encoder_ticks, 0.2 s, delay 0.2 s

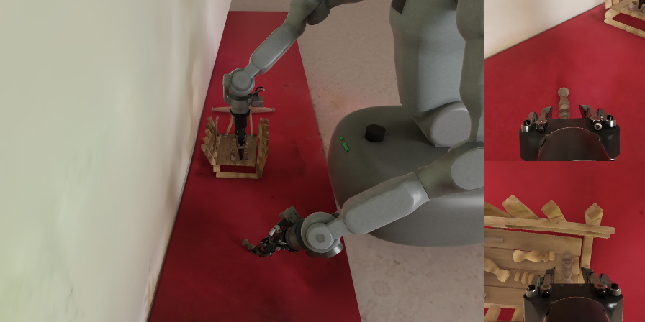R joints 1 69 -72 49 -56 44 -35, 527 -169 77, 0 0 -100, -8 100 0, 46. L joints 57 -63 -18 -57 0 2 40, 464 253 30, 51 -48 -72, -68 -73 1, 47. Camera 485 1060 920, 2 -81 -58, -100 -3 0
2065,2835,1232,2604,1415,2552,1655,46,2694,1336,1849,1403,2051,2069,2498,47

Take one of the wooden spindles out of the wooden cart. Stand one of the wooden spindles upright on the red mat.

2086,2853,1158,2581,1452,2529,1693,46,2666,1325,1860,1449,2060,2048,2499,46
